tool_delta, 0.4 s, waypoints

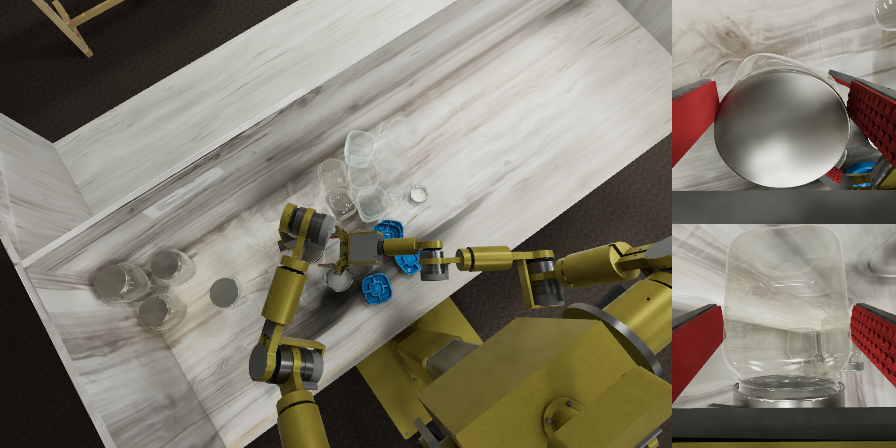R -49 1193 176, -86 51 2, -4 -1 -100, 79. L -90 1143 199, 3 100 3, 94 -4 34, 80. Camera 1257, 0 98 22, 100 0 0

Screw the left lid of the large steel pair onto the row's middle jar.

R500499500499500499488 L499508500499499533486
